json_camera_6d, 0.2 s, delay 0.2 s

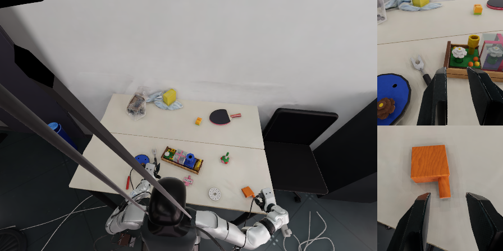R 378 395 922, -18 -3 98, 97 -18 18, 35. L -180 219 974, 25 -57 78, 96 23 -14, 21. Camera 1012, 3 -62 -79
{"right": {"position": [0.378, 0.395, 0.922], "rotation": [-0.168, -0.984, -0.059, 0.969, -0.176, 0.175], "gripper": 0.035}, "left": {"position": [-0.180, 0.219, 0.974], "rotation": [0.098, -0.791, -0.604, 0.963, 0.228, -0.142], "gripper": 0.021}}

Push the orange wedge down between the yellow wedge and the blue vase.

{"right": {"position": [0.371, 0.408, 0.959], "rotation": [-0.170, -0.984, -0.055, 0.969, -0.177, 0.173], "gripper": 0.036}, "left": {"position": [-0.180, 0.219, 0.974], "rotation": [0.098, -0.790, -0.605, 0.963, 0.227, -0.142], "gripper": 0.021}}
